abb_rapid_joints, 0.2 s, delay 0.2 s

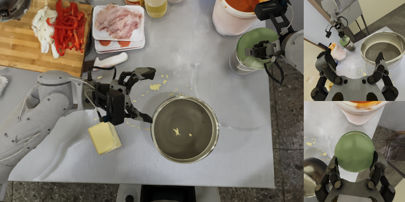R joints -3 -39 20 -86 -11 19 77, 549 -268 177, 37 14 -92, 27 -96 -3, 96. L joints 33 -35 -34 -103 68 -46 26, 385 39 274, -1 -99 -14, -86 9 -51, 120. Camera 299 5 855, 13 7 -99, 1 -100 -7
T_ROB_R: MoveAbsJ [-3.2,-39.2,19.7,-86.1,-11.2,18.7,76.9], vmax, fine, tool0;
T_ROB_R: g_MoveTo 96.0;
T_ROB_L: MoveAbsJ [32.6,-35.4,-34.4,-102.6,67.5,-46.2,25.8], vmax, fine, tool0;
T_ROB_L: g_MoveTo 119.6;

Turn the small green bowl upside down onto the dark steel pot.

T_ROB_R: MoveAbsJ [-3.5,-39.8,16.5,-84.7,-9.8,18.2,73.4], vmax, fine, tool0;
T_ROB_R: g_MoveTo 72.4;
T_ROB_L: g_MoveTo 120.5;
